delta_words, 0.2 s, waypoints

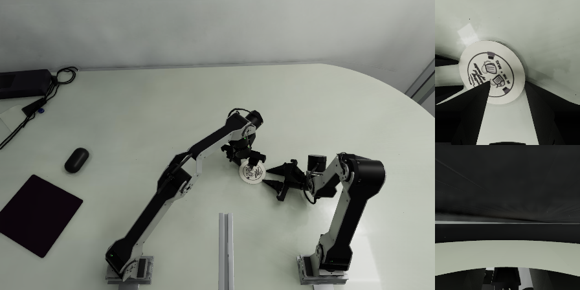R 172 887 421, -79 48 39, -44 0 -90, 40. L 95 877 461, 20 97 -10, -87 23 43, 46. Camera 897, -1 85 53, 100 1 0

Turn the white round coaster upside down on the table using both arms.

R down 4 near 1 tipnear 1 tipright 1 open 1 L right 7 up 30 near 5 tipnear 5 cw 1 tipright 10 close 1
